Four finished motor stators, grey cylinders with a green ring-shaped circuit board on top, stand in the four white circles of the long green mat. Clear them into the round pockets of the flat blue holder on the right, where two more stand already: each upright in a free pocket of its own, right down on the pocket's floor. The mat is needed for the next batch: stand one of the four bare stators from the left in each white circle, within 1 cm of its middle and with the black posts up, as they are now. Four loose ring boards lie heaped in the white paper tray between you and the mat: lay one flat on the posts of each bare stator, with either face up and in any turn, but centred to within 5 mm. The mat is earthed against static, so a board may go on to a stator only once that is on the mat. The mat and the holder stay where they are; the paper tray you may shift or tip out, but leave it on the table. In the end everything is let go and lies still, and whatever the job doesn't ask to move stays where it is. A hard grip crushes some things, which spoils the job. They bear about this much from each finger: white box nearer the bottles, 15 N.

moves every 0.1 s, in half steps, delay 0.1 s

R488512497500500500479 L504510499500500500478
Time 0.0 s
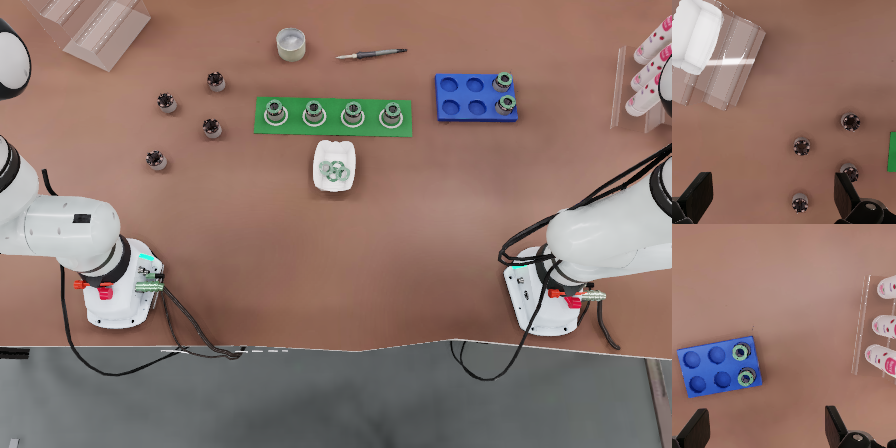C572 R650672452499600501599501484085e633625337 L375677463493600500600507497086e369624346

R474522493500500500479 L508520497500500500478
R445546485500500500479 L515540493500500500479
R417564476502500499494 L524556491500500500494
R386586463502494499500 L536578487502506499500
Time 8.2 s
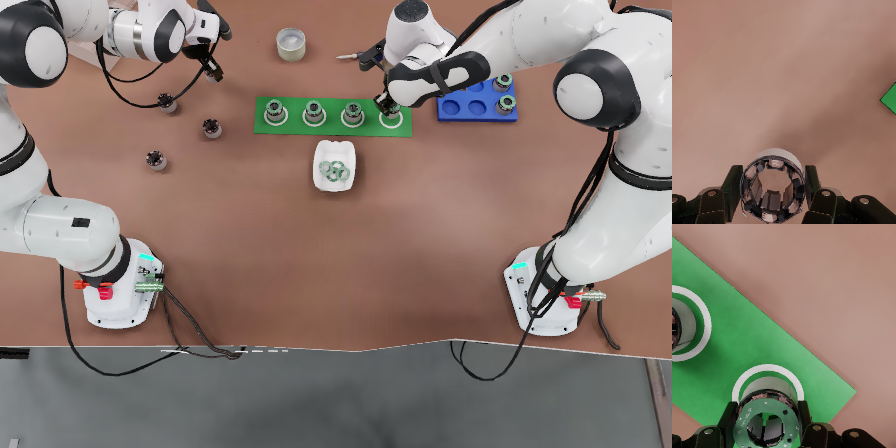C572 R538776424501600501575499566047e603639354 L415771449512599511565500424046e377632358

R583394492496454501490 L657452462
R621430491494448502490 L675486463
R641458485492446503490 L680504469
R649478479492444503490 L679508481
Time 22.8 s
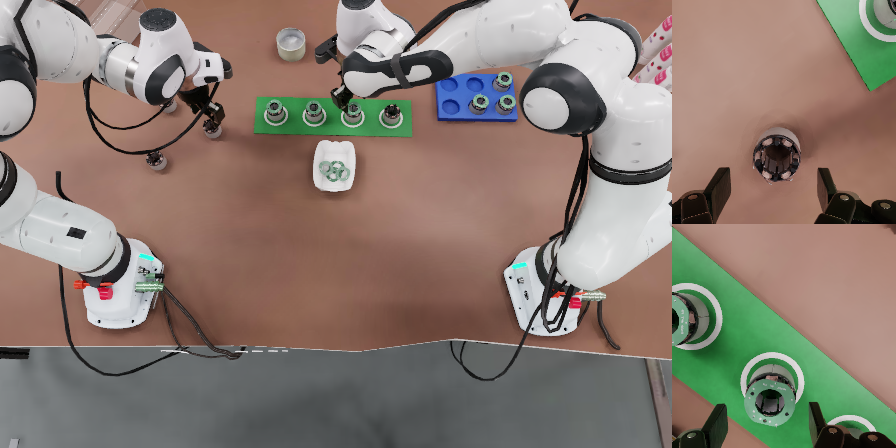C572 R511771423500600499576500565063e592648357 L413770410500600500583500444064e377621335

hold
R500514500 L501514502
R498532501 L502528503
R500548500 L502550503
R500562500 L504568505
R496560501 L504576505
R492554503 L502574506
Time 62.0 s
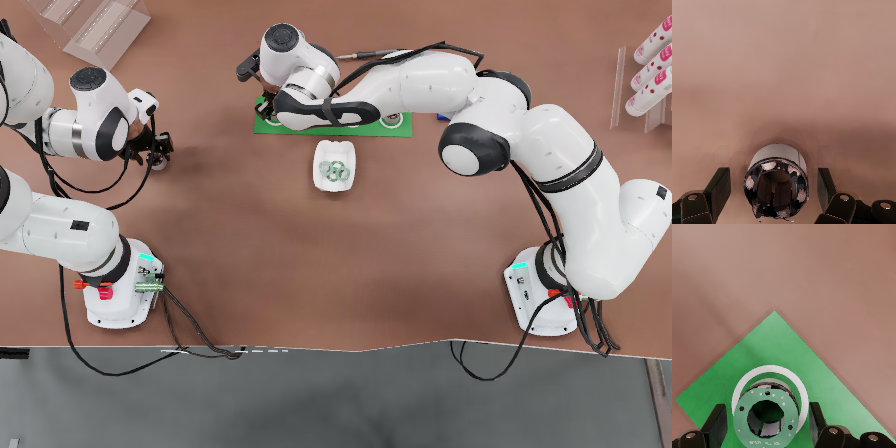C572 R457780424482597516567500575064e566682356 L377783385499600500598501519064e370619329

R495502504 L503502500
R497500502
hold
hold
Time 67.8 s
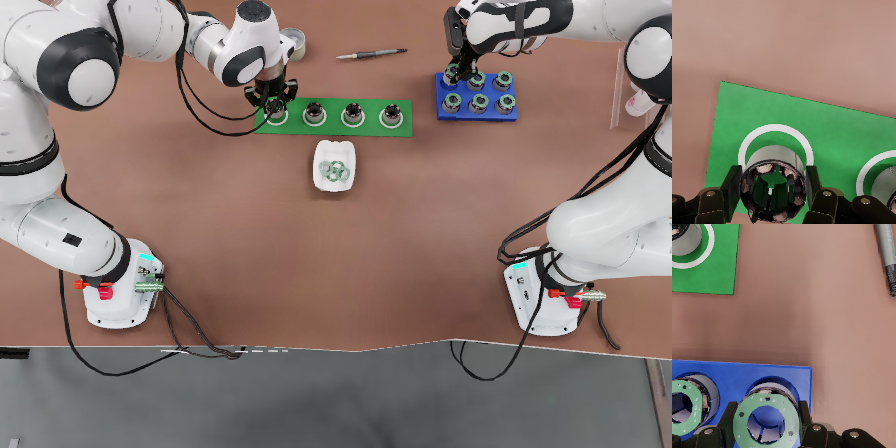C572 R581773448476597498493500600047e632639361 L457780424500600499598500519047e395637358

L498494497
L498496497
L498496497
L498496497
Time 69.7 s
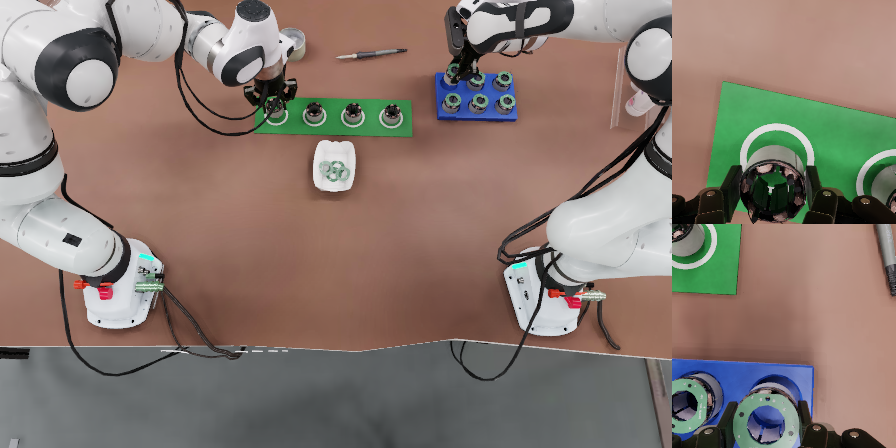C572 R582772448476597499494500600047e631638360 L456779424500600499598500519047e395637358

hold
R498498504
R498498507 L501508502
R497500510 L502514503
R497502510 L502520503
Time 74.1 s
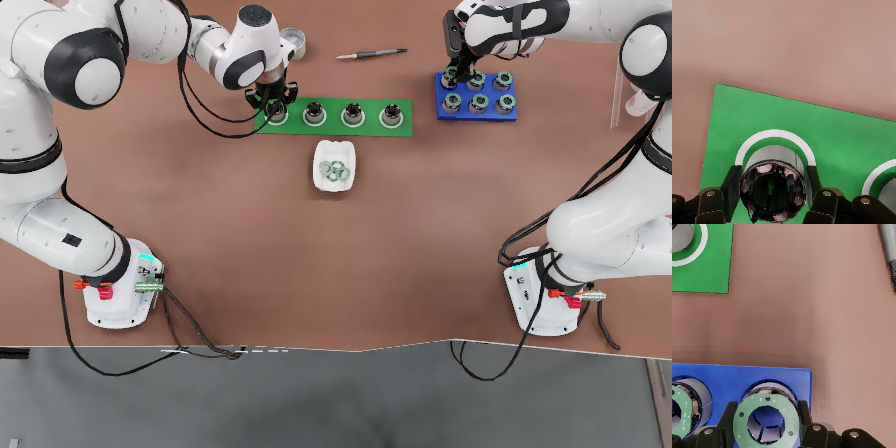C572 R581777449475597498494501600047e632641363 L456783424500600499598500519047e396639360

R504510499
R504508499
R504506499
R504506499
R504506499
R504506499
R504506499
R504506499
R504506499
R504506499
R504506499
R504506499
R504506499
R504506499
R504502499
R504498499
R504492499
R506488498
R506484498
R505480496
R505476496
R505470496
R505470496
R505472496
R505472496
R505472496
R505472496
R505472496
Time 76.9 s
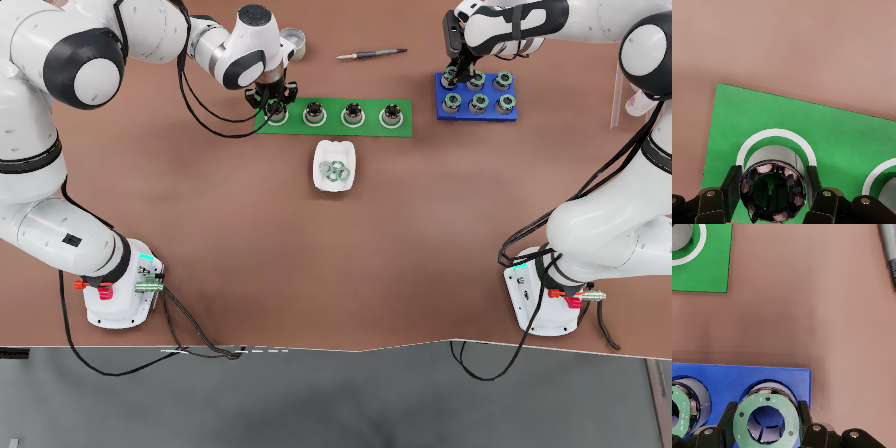C572 R581777449475597498494501600047e632641363 L456783424500600499598501519047e396639360

R505476493
R507484489
R507494487
R508502488
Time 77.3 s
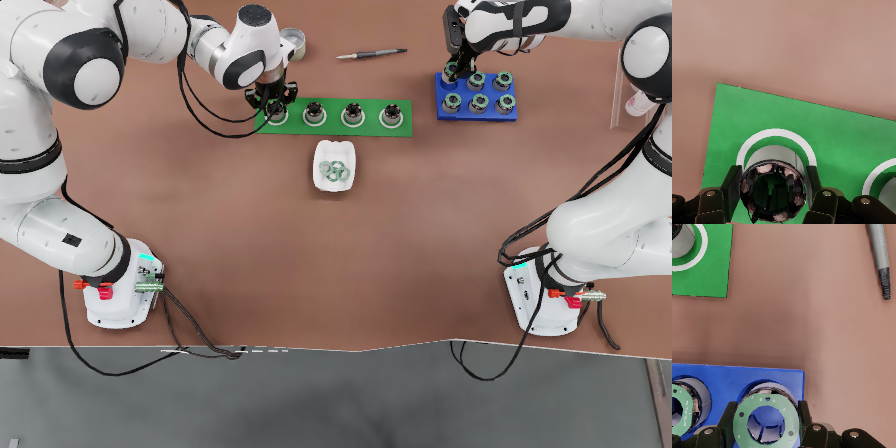C572 R581773450476597499493499600047e631640362 L456783424500600499598501519047e396639360

R507506489
R505506491
R502504496
hold
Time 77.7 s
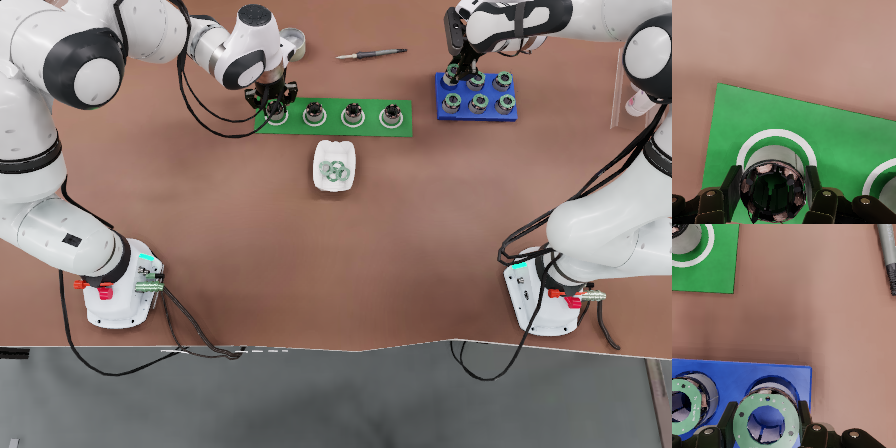C572 R582774448476597498493501600047e631639361 L456783424500600499598501519047e396639360

hold
R498498504
R498498504
R500498503
R500500503
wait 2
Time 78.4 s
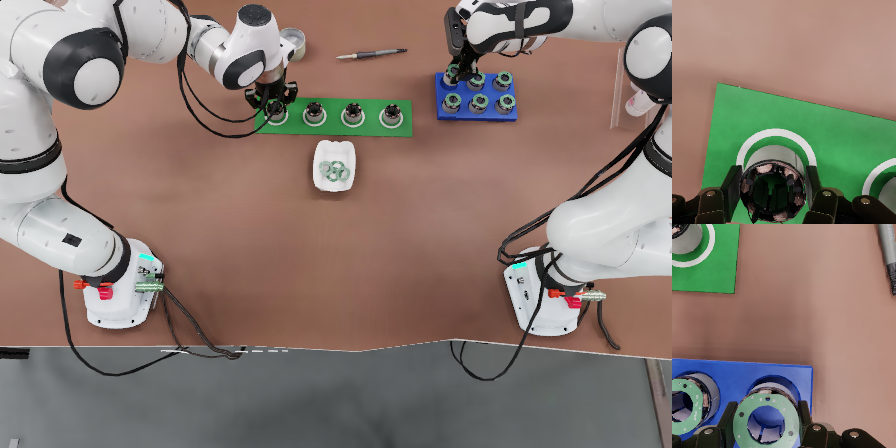C572 R582774448476597498493500600047e632639361 L456783424500600499598501519047e396639360

hold
R500500500e501500502
R500498500e502498499
R500496500e502498499
R500496500e502498499
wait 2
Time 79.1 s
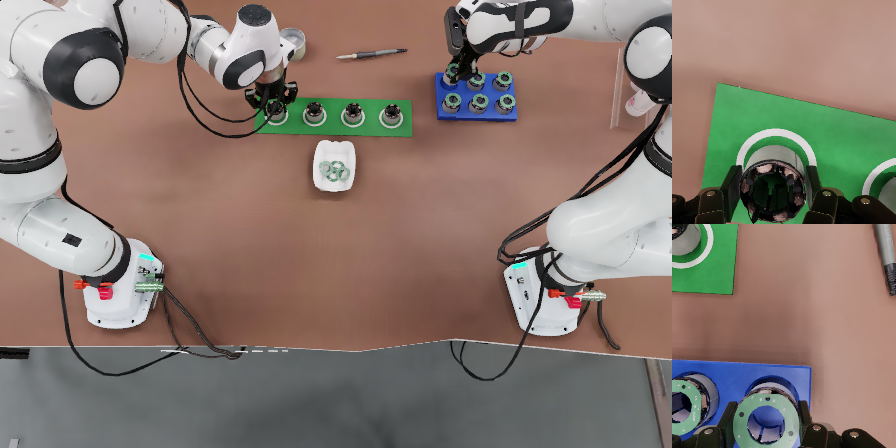C572 R582773449476597499494500600047e632639361 L456783424500600499598501519047e396639360

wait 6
R499502498
R498504501
R498508501
R498510501
R498514501
R498516501
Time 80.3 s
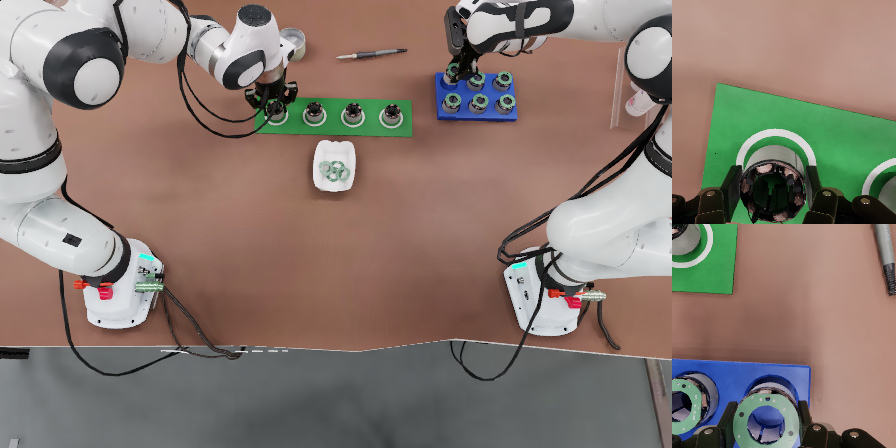C572 R582773449476597499493500600047e632639361 L456783424500600499598500519047e396639360

R497518502
R497520505
R498522507
R496522508
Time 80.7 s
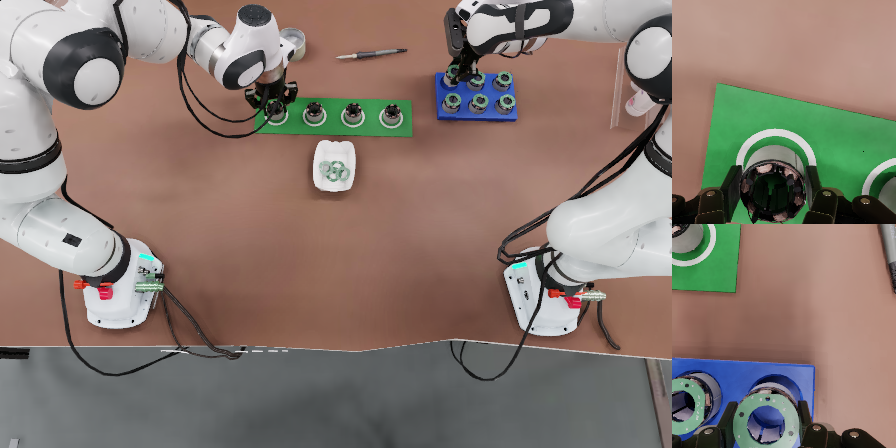C572 R582774448477597498493500600047e632639361 L456783424500600499598500519047e396639360

R496524511
R496528511
R496530514
R496532514
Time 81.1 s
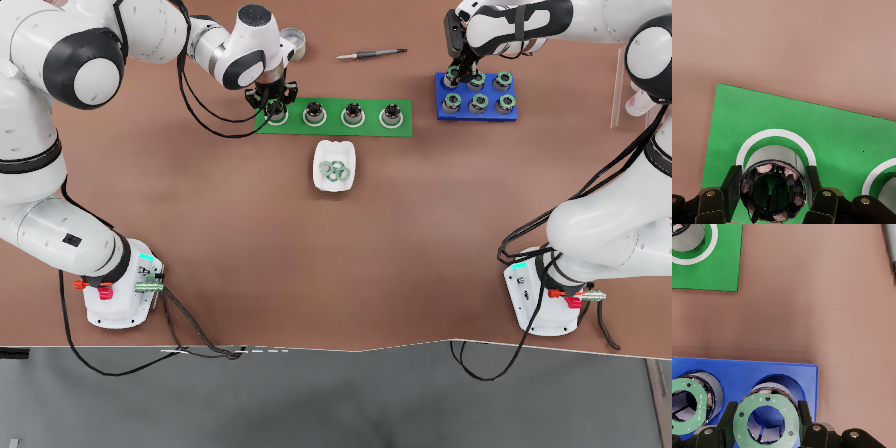C572 R582774447477597498493501600047e632639361 L456783424500600499598500519047e396639360

R496530514
R494526515
R493524513
R494522515
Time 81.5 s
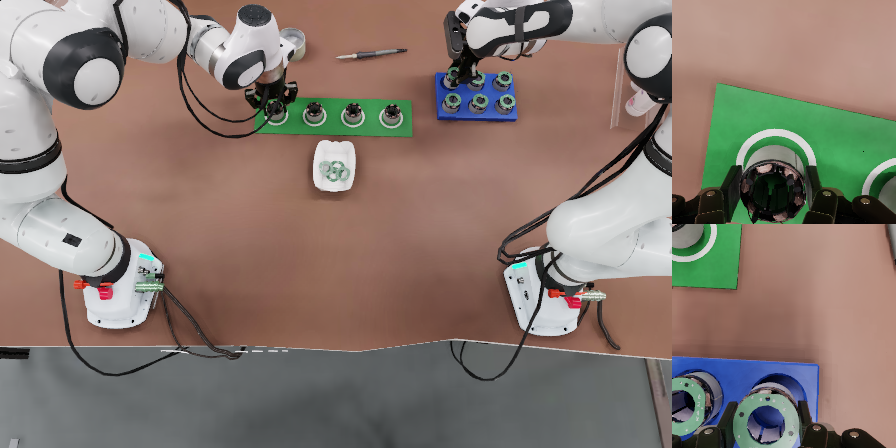C572 R582775447477597498493501600047e632639362 L456783424500600499598500519047e396639360

R494522515
R494520512
R493514511
R493508511
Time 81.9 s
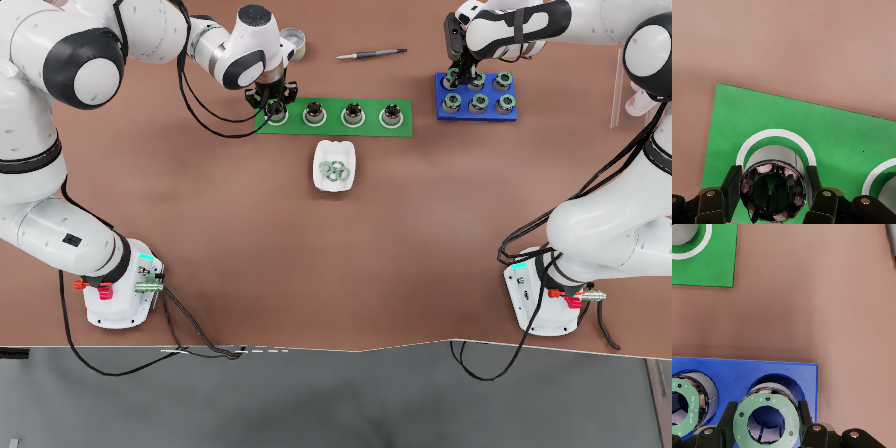C572 R582777448477597498494500600047e632640362 L456783424500600499598500519047e396639360

R493508511
R493508511
R493508511
R493508511
R493508511
R493508511
R493508511
R493508511
R493508511
R493506511
R493502511
R493500511
R493498511
R493494511
R493492511
R493494508
R495498507
R495502504
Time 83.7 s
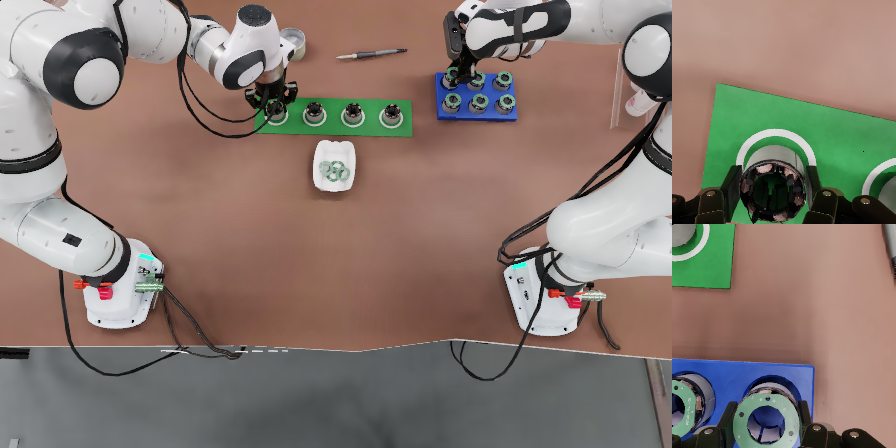C572 R582777448476597499494500600047e632640363 L456783424500600499598500519047e396639360

R497504505
R497506505
R497506505
R497504505
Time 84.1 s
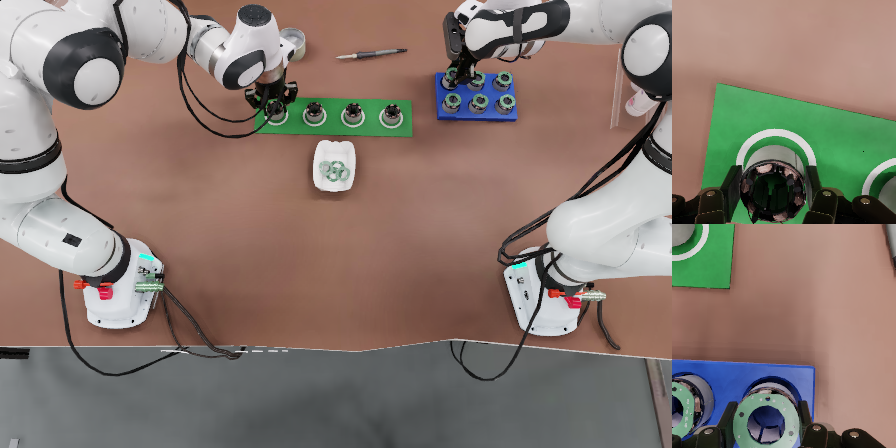C572 R582778448476597499494500600047e632641363 L456783424500600499598500519047e396639360

R498504504
R498500504
R498498504
R498496504
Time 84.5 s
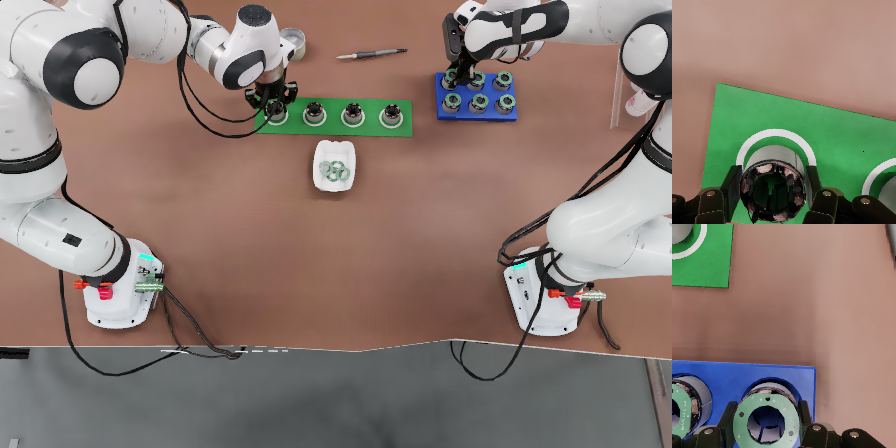C572 R582779448476597498494500600047e632641364 L456783424500600499598500519047e396639360

R498496504
R498496504
R500496503
hold
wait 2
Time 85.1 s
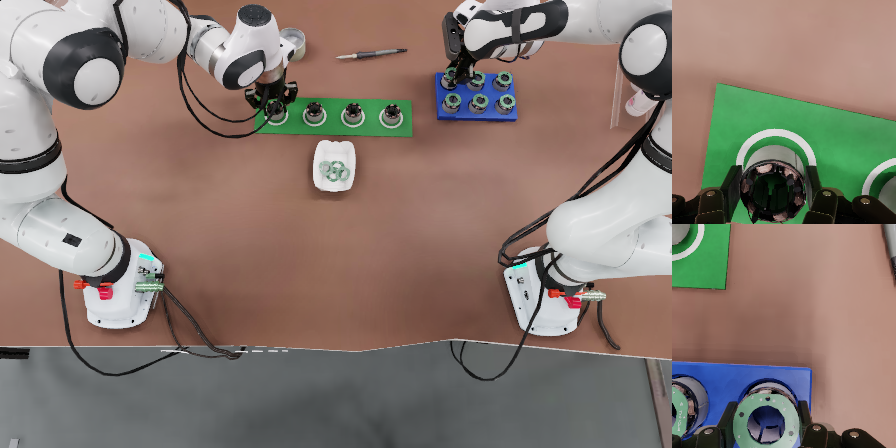C572 R581778449476597499494500600047e632641364 L456783424500600499598500519047e396639360

hold
R500504497
R500510497
R500512497
R500514497
R499514498
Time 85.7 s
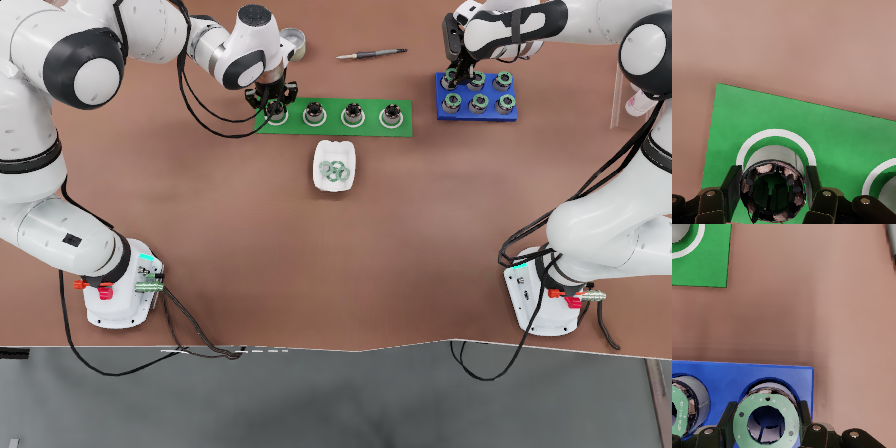C572 R582779449476597498494500600047e632642364 L456783424500600499598500519047e396639360

R500512500
R498508501
R498506501
R498504501
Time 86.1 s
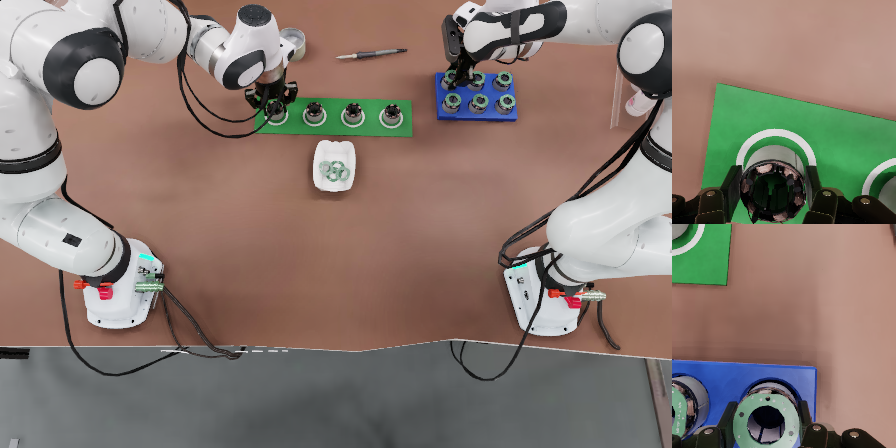C572 R582780448476597498494501600047e632642365 L456783424500600499598500519047e396639360

hold
hold
hold
hold
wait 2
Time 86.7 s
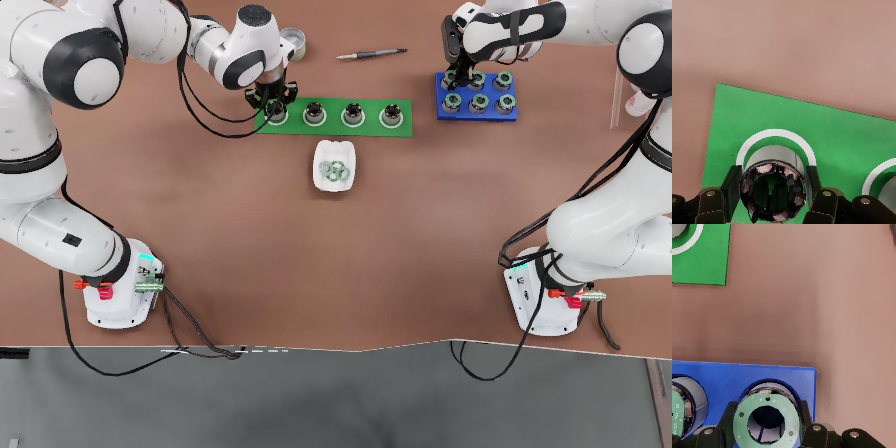C572 R581781449476597498493500600047e632643365 L456783424500600499598500519047e396639360

R502500499501500502517 L502500499500500500518
R502498499501500502517 L502500499500500500518
R502498499500500500517 L502500499500500500518
R502498496498500501513 L502500499500500500514
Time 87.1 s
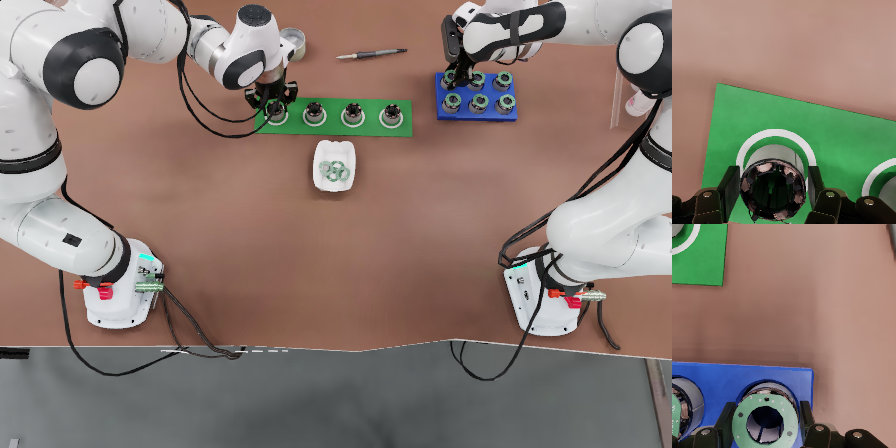C572 R581781449476597499494500600056e632643365 L456783424500600499598500519056e396639360

R503490495 L500484500
R503480495 L500468500
R502458493 L500438497500506500500
R502438493 L499414493498512501500
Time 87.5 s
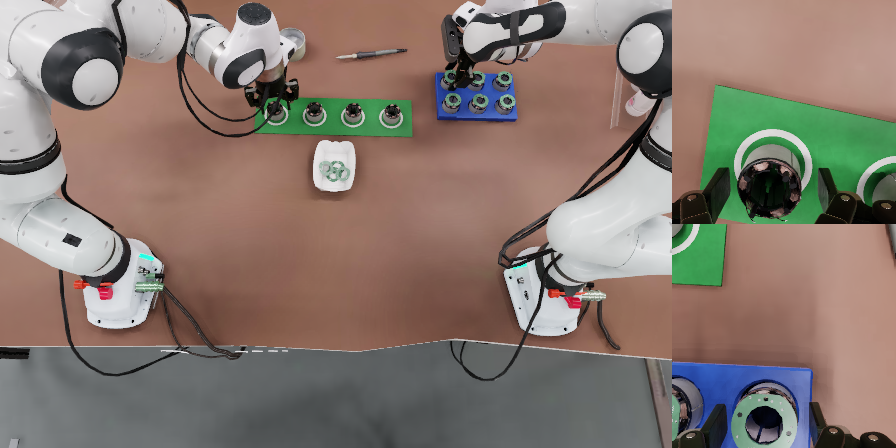C572 R581780449476597499494499600064e632642365 L457781425501600500598499519064e395638359

R500414477498510497500 L509408475498534504500
R498398458494522492500 L517410461498554504500
R489408419493534488500 L532436441498568504500
R482428381492542483500 L541462426497574502500
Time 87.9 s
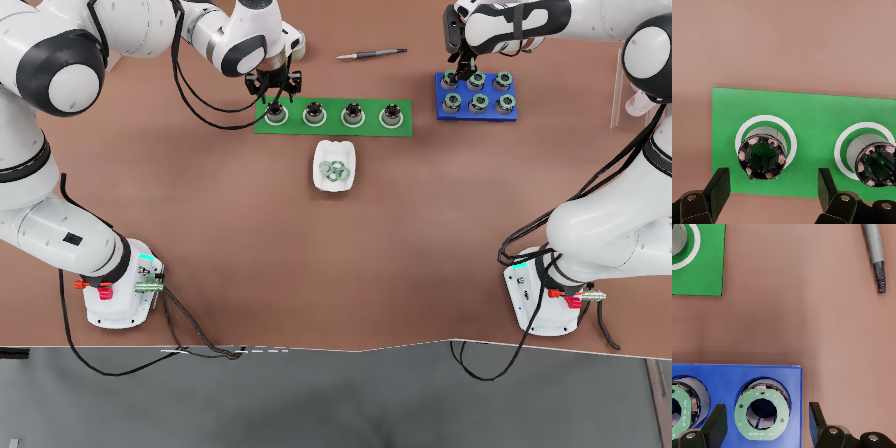C572 R581772450478598501498499600064e630638360 L461768423501600501600499500064e393633353

R477454352492546481500 L545486421498576504500
R477470337492546481500 L545500421498576504500
R485478346495544481500 L546504425499578506500
R493482363498544481500 L545504431502578506500
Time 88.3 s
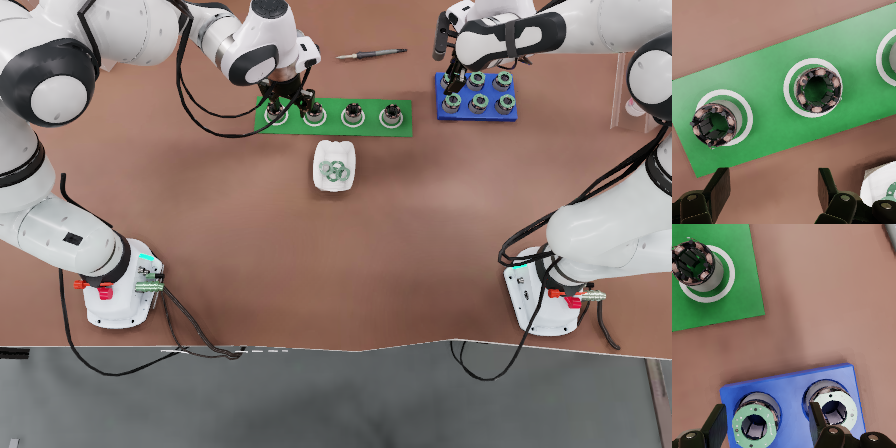C572 R575766433487599500519503598064e625630348 L470764411502600500592498462064e393630349

R500484385499540483500 L547502434502578506500
R504484399499534483500 L549502433502578506500
R506486418500528484500 L552504433502578506500
R507486428500524487500 L555506434502578506500
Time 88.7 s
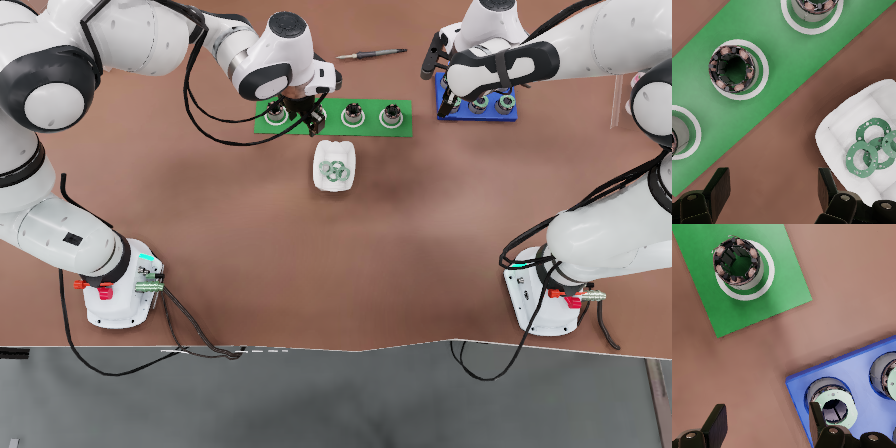C572 R572765417494600500537503593064e621625337 L479764400503600499570498429064e394630347

R510486441500520490500 L556508435502580506500
R511486450500516490500 L559510436502580506500
R513486464501510492500 L561518439502578506500
R514486473499506493500 L565522441502578506500
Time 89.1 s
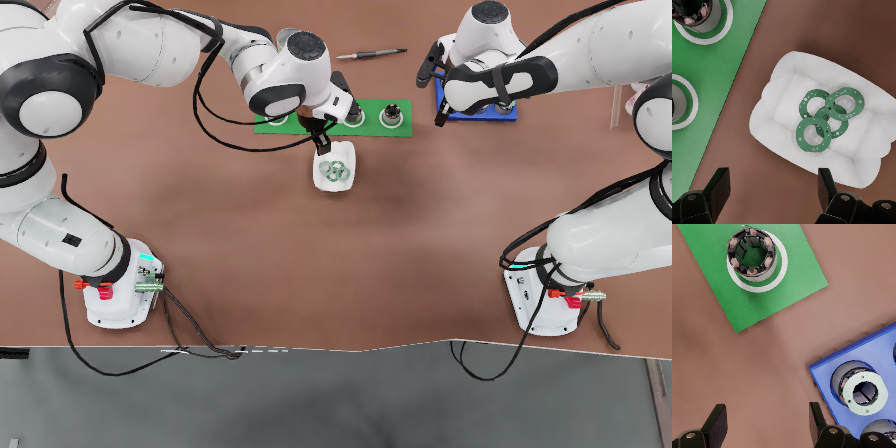C572 R571765410497600500545502589064e619624333 L487763388502600500535499406064e396630346

R515488480499504493500 L563536450501570504500
R515488483501504494500 L559548458501564504500
R515488483501504494500 L547554475501542504500
R513488484501502494500 L537554489500524503500
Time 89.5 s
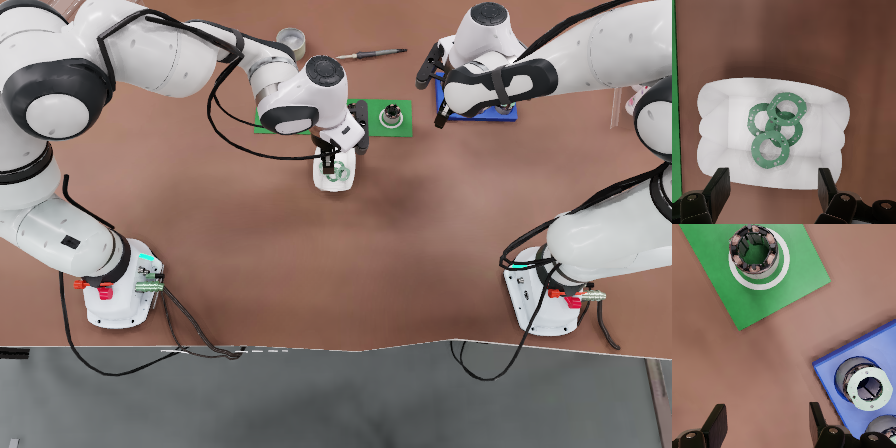C572 R571765409497600500546501589064e619623332 L494766378501600500500500400064e400632347

R513488484 L528540500500510503500
R510490490 L523526510
R505494493 L520516515
L517512518
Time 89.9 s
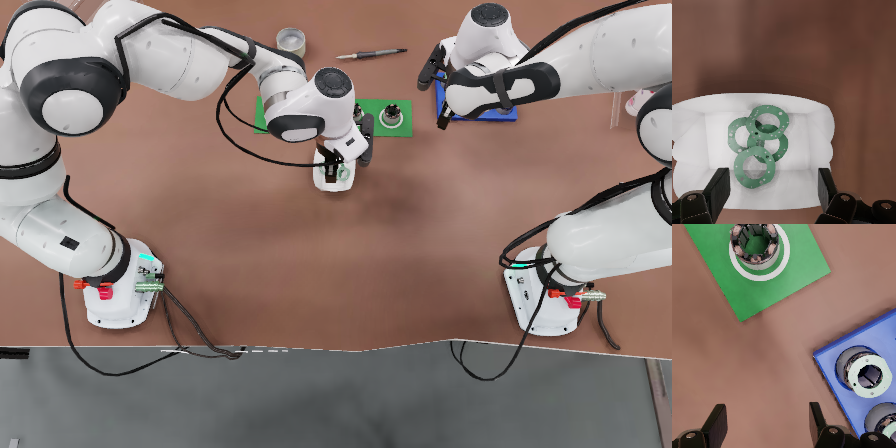C572 R572763407500600500547500588064e619623329 L496771375500600499494499400064e403635350

L515510516
R497504502 L513512513
R497504502 L508510507
R497504502 L504508502
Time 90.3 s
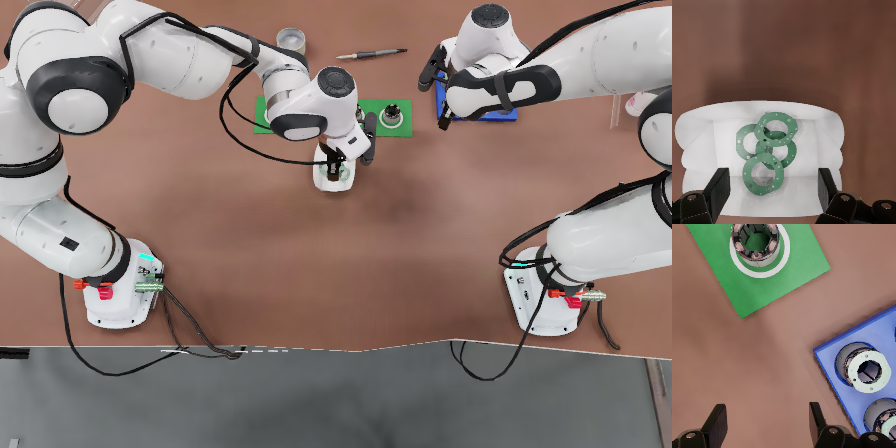C572 R573763407500600500547499588064e619622328 L498771377501600500493500400064e404637351

R497504502
R497504502 L497498500
R497504502 L496494501
R497504502 L494494499
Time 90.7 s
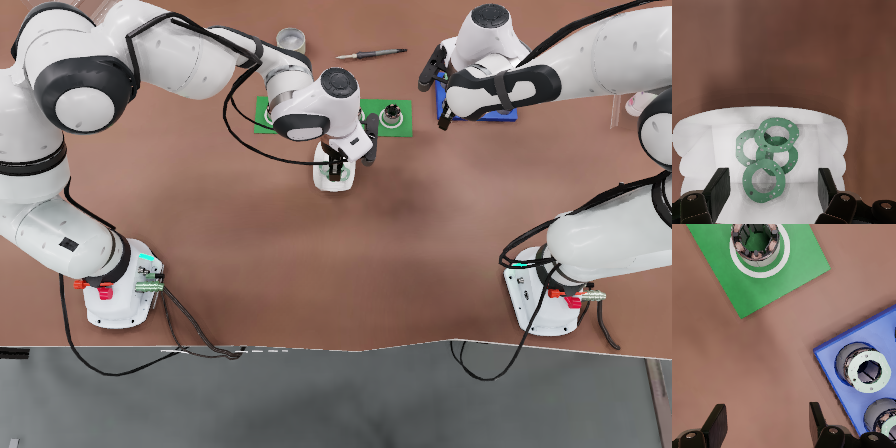C572 R573763407500600500547499588064e619622328 L499773377500600500492500400064e405638352

R497504502 L496496498
R497504502 L496496498
R497504502 L496496498
R497504502 L496496498
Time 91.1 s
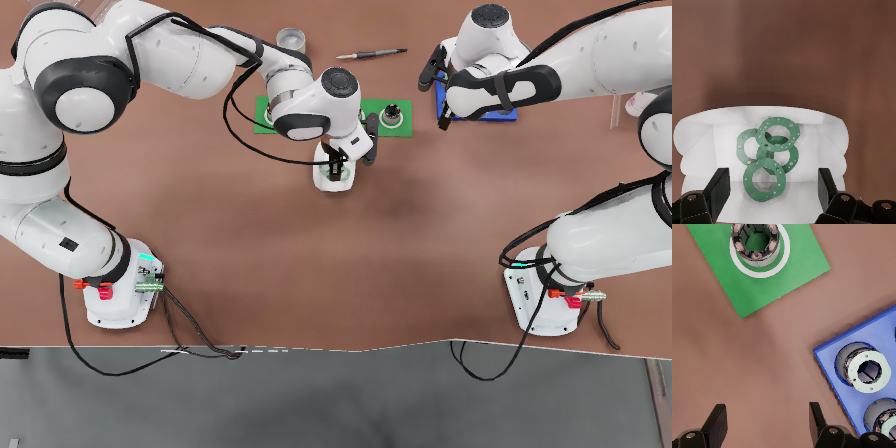C572 R573763407500600500547499588064e619622328 L499773377500600500493500400064e405638352

R497504502 L496496498
R497504502 L496496498
R497502502 L496496498
R497500505 L496496498
R497500505 L496496498
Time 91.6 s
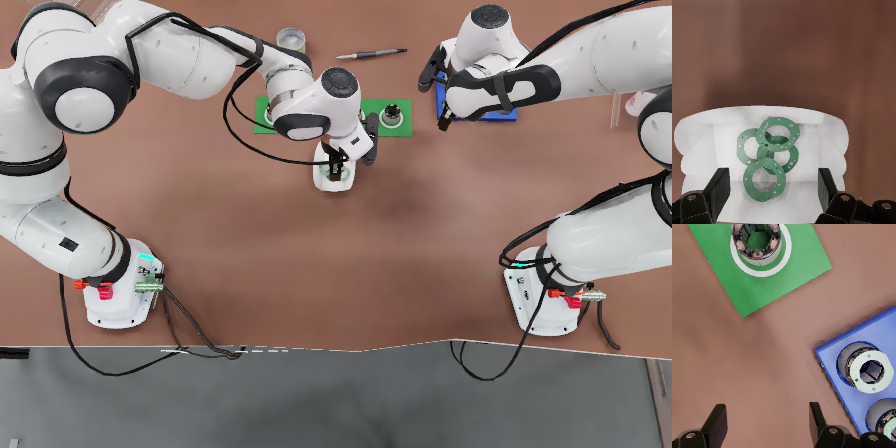C572 R573763406500600500547500588064e619623329 L499772377500600500493500400064e405638352

R497498505 L496498498
R498500504 L496500498
L496502498
L496502498
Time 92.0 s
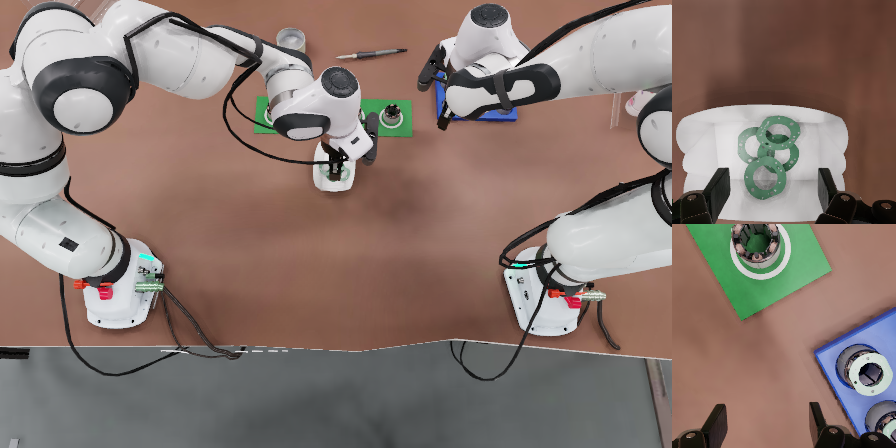C572 R572763407500600500547500588064e619623329 L499772377499600500493500400064e405638351

hold
hold
hold
hold
L504506499505516481489
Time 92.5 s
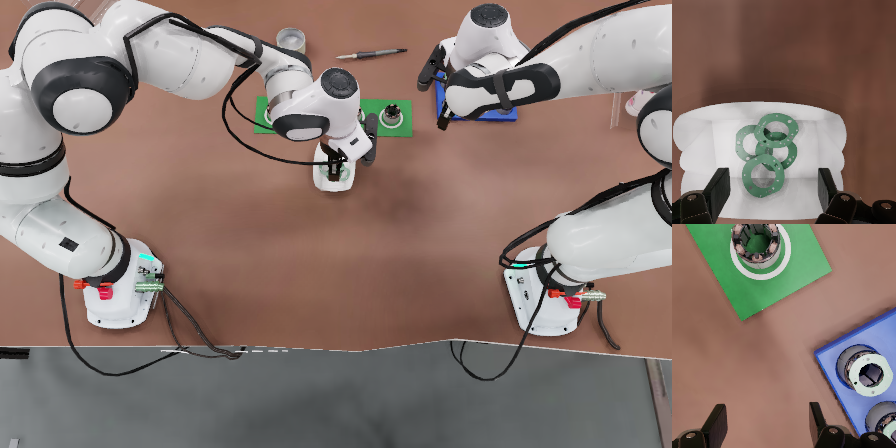C572 R572763407500600500547500588064e619623329 L498772377499600500493500400064e404637351

L509512498510532464489
L506518495513546452489
L498520494515552448500
L496520498512546454500
